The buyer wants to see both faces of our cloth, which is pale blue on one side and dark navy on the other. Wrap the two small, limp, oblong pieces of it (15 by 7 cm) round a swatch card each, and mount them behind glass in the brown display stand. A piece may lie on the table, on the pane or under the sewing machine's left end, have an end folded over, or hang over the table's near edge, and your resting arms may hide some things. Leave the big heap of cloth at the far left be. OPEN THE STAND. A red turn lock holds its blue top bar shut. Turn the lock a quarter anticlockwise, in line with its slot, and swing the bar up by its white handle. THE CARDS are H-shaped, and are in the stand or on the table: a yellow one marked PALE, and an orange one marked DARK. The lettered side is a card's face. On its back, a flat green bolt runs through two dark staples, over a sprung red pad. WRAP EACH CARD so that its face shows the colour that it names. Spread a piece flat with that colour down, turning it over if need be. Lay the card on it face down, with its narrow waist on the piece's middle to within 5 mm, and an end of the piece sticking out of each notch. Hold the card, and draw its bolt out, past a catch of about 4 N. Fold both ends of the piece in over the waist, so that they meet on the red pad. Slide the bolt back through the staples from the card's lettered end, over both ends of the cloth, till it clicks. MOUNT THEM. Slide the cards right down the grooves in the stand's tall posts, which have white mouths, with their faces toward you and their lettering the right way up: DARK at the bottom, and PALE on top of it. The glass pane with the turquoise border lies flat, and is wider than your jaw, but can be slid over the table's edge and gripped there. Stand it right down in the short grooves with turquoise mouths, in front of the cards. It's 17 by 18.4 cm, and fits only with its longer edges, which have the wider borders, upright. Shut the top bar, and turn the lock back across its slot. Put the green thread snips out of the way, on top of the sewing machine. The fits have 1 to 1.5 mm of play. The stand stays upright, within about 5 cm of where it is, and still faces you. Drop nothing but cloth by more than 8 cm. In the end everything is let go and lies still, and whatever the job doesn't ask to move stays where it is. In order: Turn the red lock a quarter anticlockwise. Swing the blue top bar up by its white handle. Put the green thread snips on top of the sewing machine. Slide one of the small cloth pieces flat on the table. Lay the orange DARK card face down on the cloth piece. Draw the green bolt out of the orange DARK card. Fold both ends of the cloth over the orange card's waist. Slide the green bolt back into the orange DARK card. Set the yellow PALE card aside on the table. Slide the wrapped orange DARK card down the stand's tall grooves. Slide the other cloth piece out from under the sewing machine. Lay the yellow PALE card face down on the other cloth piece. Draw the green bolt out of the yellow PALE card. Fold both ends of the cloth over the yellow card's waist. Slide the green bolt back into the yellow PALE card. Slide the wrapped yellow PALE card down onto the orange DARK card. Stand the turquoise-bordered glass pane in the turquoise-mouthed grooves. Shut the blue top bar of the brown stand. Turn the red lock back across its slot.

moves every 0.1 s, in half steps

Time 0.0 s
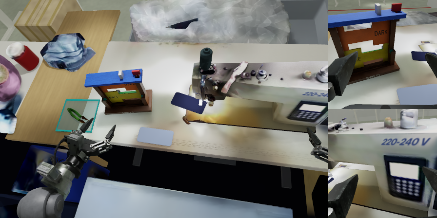C563 R589665310483527595598501518089e583674154 L421664324531527591595498468088e396673171

L517498524502494500486
L534496548506486499486
L551490554508488497489e482518551
L555490554508488497483e473512558
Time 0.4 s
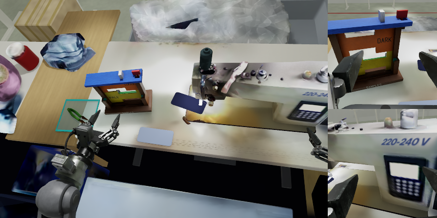C563 R589665310483527595598501518089e583674154 L425663333522523595597499478074e395677178

L553494556506486499486
L555494554506488497489
L555490556508488497483e494526581
L549494556506486497485e490520586
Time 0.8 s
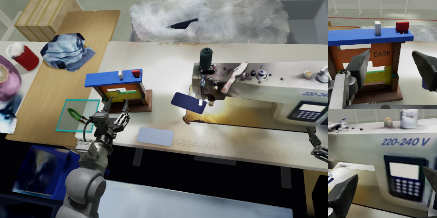C563 R589665310483527595598501518089e583674154 L434661344511519598599498489055e395682192

L549500550504490498489
L534498534504494498500
L526500527504494500486e495504545
L520500528502494500486e488498548
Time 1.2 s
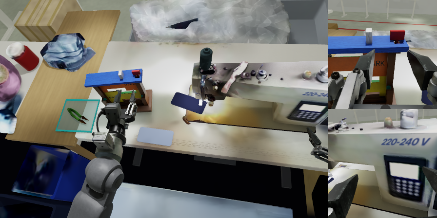C563 R589665310483527595598501518089e583674154 L440661351505516599600498495041e396685204

L524502527502496500489
L519500524502494500500
L516502518e492498535
L514500514502498500500e480488533
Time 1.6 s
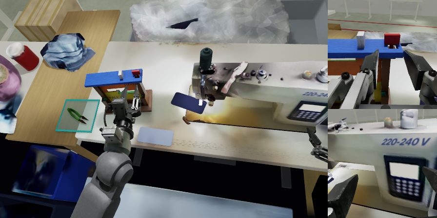C563 R589665310483527595598501518089e583674154 L443660355502515599600497499034e396686212

L508500513502496502500
L510502513
L512500513500498498500e490494530
L507500511500496500500e481486528
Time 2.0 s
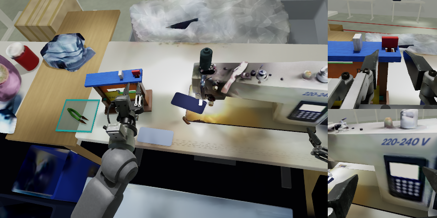C563 R589665310483527595598501518089e583674154 L444660357499514599600497501034e395685216

L505500507
L504502503
hold
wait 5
L495504523
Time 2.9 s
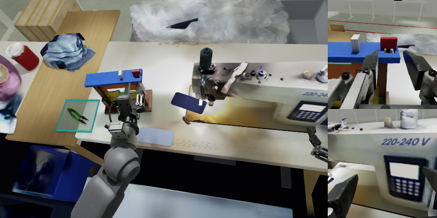C563 R589665310483527595598501518089e583674154 L445661358499514599600498502034e393684218

L491508543
L490510552
L493510545e484484536
L495506529e477480527
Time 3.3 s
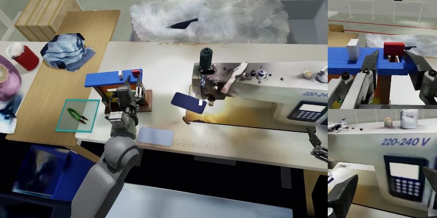C563 R589665310483527595598501518089e583674154 L443662367499514599600497502034e393683225

L495502523
L501504522
L500502516
L500502514e488486516
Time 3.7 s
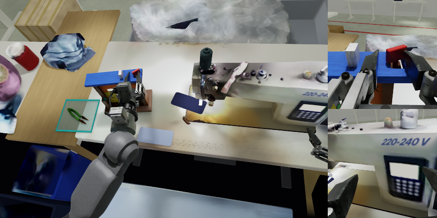C563 R589665310483527595598501518089e583674154 L443662370499514599600497501034e391682228

L500502516e484484518
L498502518
L499502510500500500489
L502502504500500500489
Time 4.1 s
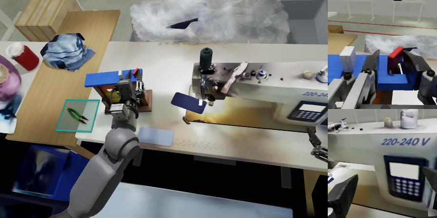C563 R589665310483527595598501518089e583674154 L444662373500514599600497501029e390680231

L502500502500500500483
L500500502500498500488e489488511
L500500502500498500485e485486512
L502500504500498502489
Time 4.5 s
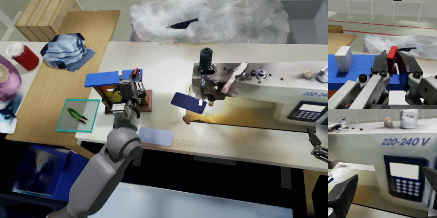C563 R589665310483527595598501518089e583674154 L445662373499514599600497501013e389678233

L500500502500498500493
hold
hold
hold
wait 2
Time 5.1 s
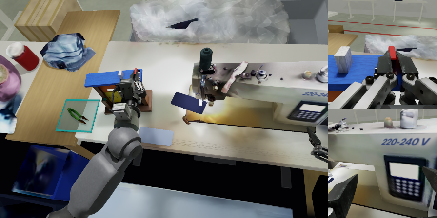C563 R589665310483527595598501518089e583674154 L445662373499514599600497502008e389678233

L500500500500500500524
L500500500500500500524
L502500500500502500519
L502500500500502500506
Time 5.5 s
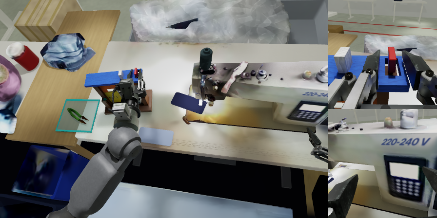C563 R589665310483527595598501518089e583674154 L445662373499514599600497501031e389678233

hold
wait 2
L501498472
L499494446
L487490445
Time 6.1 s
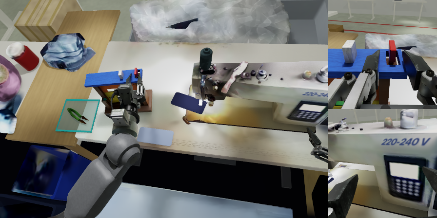C563 R589665310483527595598501518089e583674154 L444662367499514599600497501031e386677229

L475490459
L453492480
L447496492
L456496499e468468482
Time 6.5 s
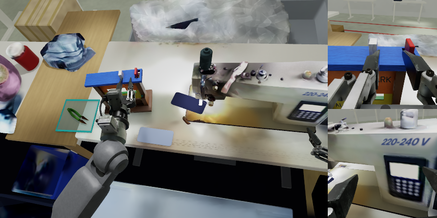C563 R589665310483527595598501518089e583674154 L437661363500514599600497501031e380672222

L467500506
L471502514
L472504516
L484504516
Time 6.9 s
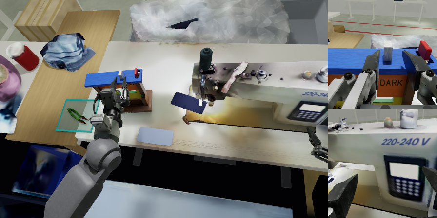C563 R589665310483527595598501518089e583674154 L431661365500514599600497501031e376669221

L494504517
L500500518
L502502518
L500502516
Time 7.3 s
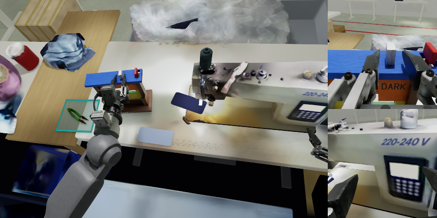C563 R589665310483527595598501518089e583674154 L431662369499514599600497501031e377669223

L500502516
L500500514
L501500508
hold
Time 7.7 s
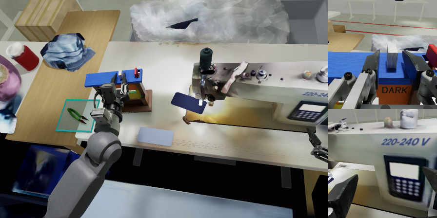C563 R589665310483527595598501518089e583674154 L430662370499514599600497501031e378670224

hold
hold
L502500502500498500468
L500500500500498500468
L500500500500500500478
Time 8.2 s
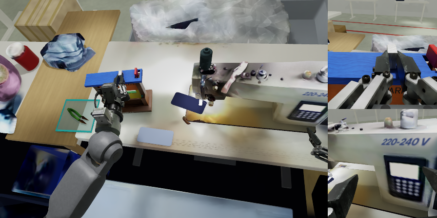C563 R589665310483527595598501518089e583674154 L431662371499514599600497502012e379671225

L500500500500500500489
L500500500500500500489
L502500500500500500488
L498486498501500490490
L496476499502500480490
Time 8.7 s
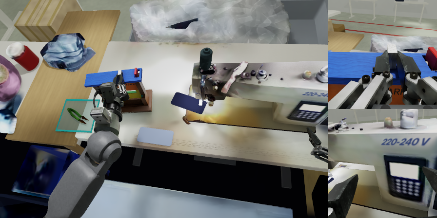C563 R589665310483527595598501518089e583674154 L430661371499514599600493502012e379671225

L492464499501500472490
L488458499500500468490
L484454500500500466490
L480454500500500464490
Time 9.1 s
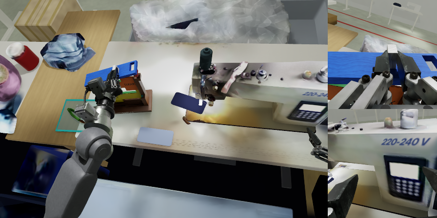C563 R589665310483527595598501518089e583674154 L428653371503514599595469501012e381673224

L476456499502500464490
L474458499502498464490
L472458499500498464490e528526499
L468460500500498464490
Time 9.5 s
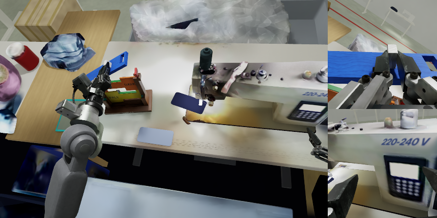C563 R589665310483527595598501518089e583674154 L424645371506513599584446502012e385677223

L464462500502500464490
L462462501501500462490
L460466501502498464490
L458468501500498464490
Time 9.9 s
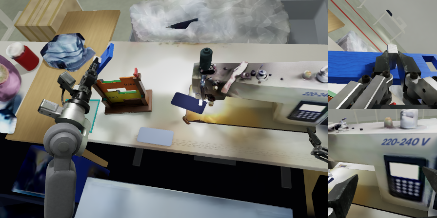C563 R589665310483527595598501518089e583674154 L417639371510511599566425502012e389681223

L456472501500498464490
L454474502500498464490
L452476502501498462490e510508503
L450480502502500464490e508506503
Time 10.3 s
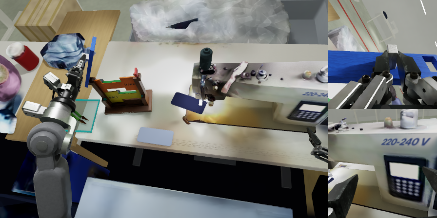C563 R589665310483527595598501518089e583674154 L409634371512508599544410502012e393683225

L450484500500500464490
L448486500500498464490
L446490501500498464490
L446494503501498462490
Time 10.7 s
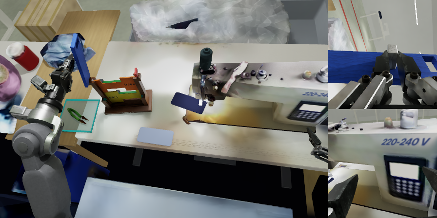C563 R589665310483527595598501518089e583674154 L401632371515505599519402502012e396685226

L444498503499498462490
L446500501499498462490
L464502500499498478490
L468504502500498482490
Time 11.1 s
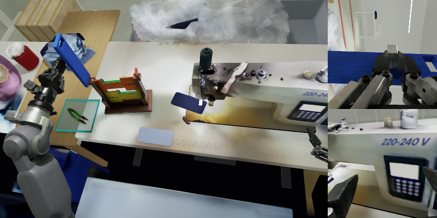C563 R589665310483527595598501518089e583674154 L393632371515502599498400502012e399687227

L468504502499498478490
L466506502499498476490
L478504501500500486490
L482504500501500490490
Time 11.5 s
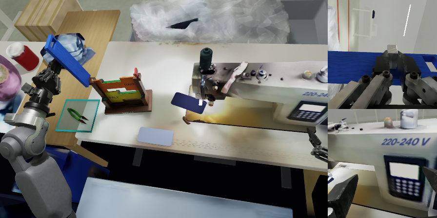C563 R589665310483527595598501518089e583674154 L389632371515500599486401502012e401688228

L482504502501500488490
L480506502499498488490
L482506502499498488490
L482504500501500488490
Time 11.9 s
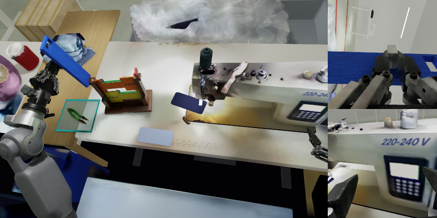C563 R589665310483527595598501518089e583674154 L386633371515499599479402503012e402688229

L480504500500500486490
L486504502499500492490
L494500501
hold
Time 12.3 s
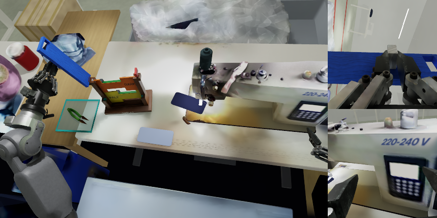C563 R589665310483527595598501518089e583674154 L384634371515499599474404503012e402688229

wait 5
L496500500500498500523
L498500500500498500522
L500498500500500500520
L504500500500502500507
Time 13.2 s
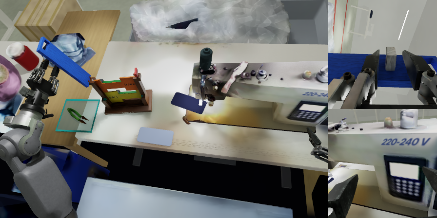C563 R589665310483527595598501518089e583674154 L383633371514499599473404503033e402688229

hold
hold
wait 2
L497502476
L495502458
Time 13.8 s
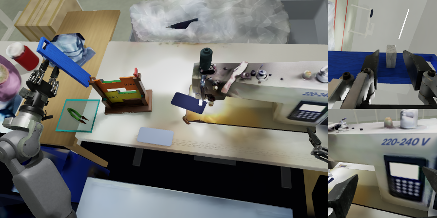C563 R589665310483527595598501518089e583674154 L383634368515499599473404503033e402689228

L492500453
L499500472
L499500478
L501502476
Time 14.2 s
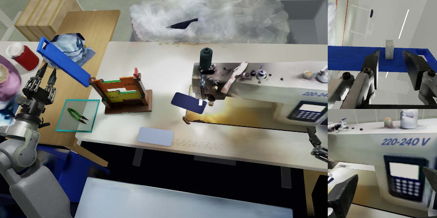C563 R589665310483527595598501518089e583674154 L382634362515499599473404503033e403690223

L499502476
L500500480
L500498482
L500500482
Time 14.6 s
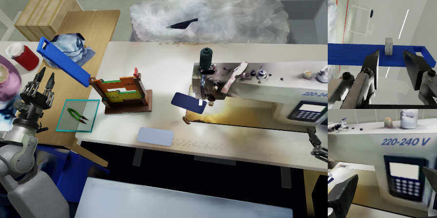C563 R589665310483527595598501518089e583674154 L381634359515499599473404503033e403690220

L500500484
L500500484
L501500490
L503500496
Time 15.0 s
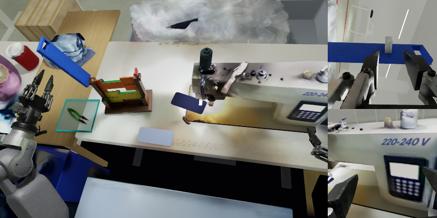C563 R589665310483527595598501518089e583674154 L381634356515499599473404503033e404690218

L504500498
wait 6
L495524493492498513500
L488546485483496526500
L483556480478494531508
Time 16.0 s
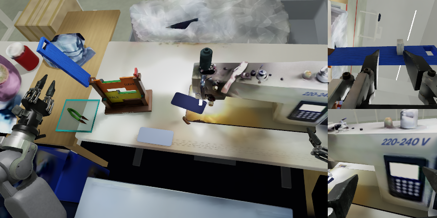C563 R589665310483527595598501518089e583674154 L380640354512508599484402510034e401689215

L485554480478496531508
L487554479478496531511
L485554480478496533507
L488556481480496533508e460470457
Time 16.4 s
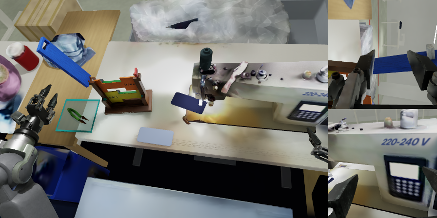C563 R589665310483527595598501518089e583674154 L376652350505526596506403525045e396686208

L488556483478498531505e458468457
L490560485476498531507
L488556487478496531505
L493558491478496531508
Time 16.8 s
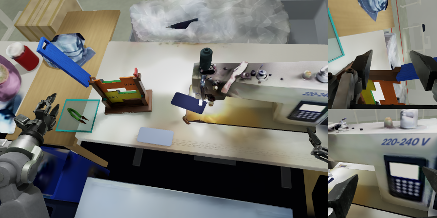C563 R589665310483527595598501518089e583674154 L372664347494541591526413541053e389680202

L491556493478498531506e466468482
L494556497478498531506e462466489
L490560497478496531500
L494560503478498531500
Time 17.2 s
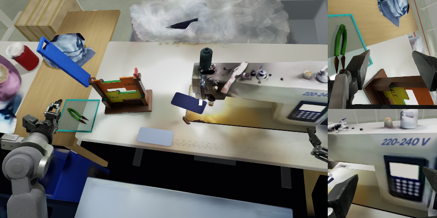C563 R589665310483527595598501518089e583674154 L369674346483551584540426553059e383675201

L493558505478498531500
L491558509478498531500
L492558513477496529500
L490558515477496529500
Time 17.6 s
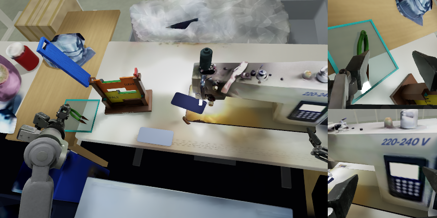C563 R589665310483527595598501518089e583674154 L366686347466559574554448566059e377670206

L490558519478496531500
L488558520478496531500
L491558521478498531500
L490552519479498529500
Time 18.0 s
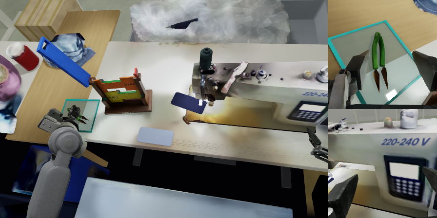C563 R589665310483527595598501518089e583674154 L364697350451560563561472574059e375667216

L492546517481498523500
L494536515486498518500
L495520511493498511500
L497518506493498509500
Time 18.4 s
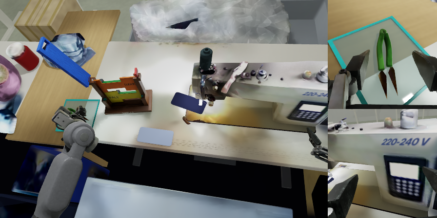C563 R589665310483527595598501518089e583674154 L363703352443559557563486577059e376668223

L493516507493498511500
L495518509493498509500
L495516507493498507500
L495512507495498509500
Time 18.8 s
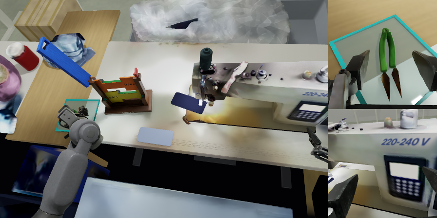C563 R589665310483527595598501518089e583674154 L362706353439558554562493578059e378670227

L495514507495500509500e518516514
L497518506495500507500e520518514
L497510504
L497502504
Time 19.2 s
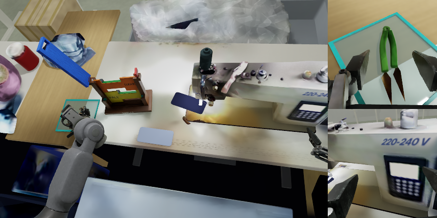C563 R589665310483527595598501518089e583674154 L361708353437557552562498578059e381672228

hold
hold
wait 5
L493512507498496502500
L485522512498492502500
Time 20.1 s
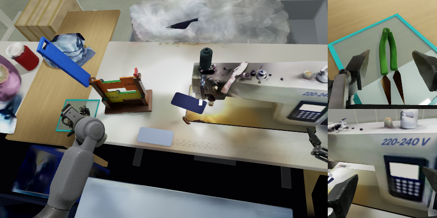C563 R589665310483527595598501518089e583674154 L360710355435557551561499579059e382673230

L483528512500492500500
L483524508500494500500
L487520508500494500500
L493512505e519516506
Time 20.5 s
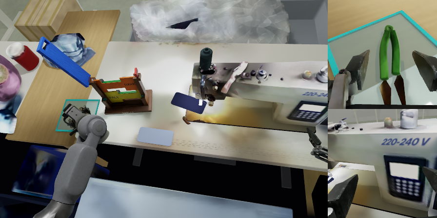C563 R589665310483527595598501518089e583674154 L358714357433557548558499582059e384675233

L495508505e519516504
L490510503500496498500
L488514501
L491512505
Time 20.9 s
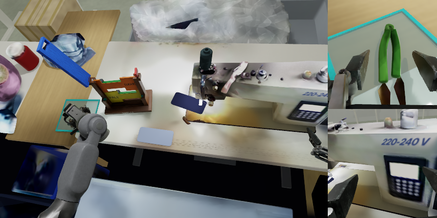C563 R589665310483527595598501518089e583674154 L357716357433557547557499582059e387677234

L491512505500496500500
L494508503
hold
Le508508499
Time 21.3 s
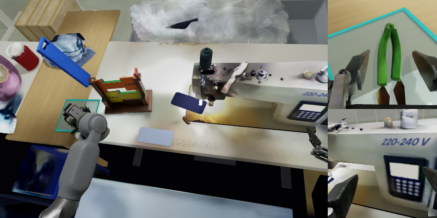C563 R589665310483527595598501518089e583674154 L356717358432557546556499583059e388677235

Le508508499
hold
hold
hold
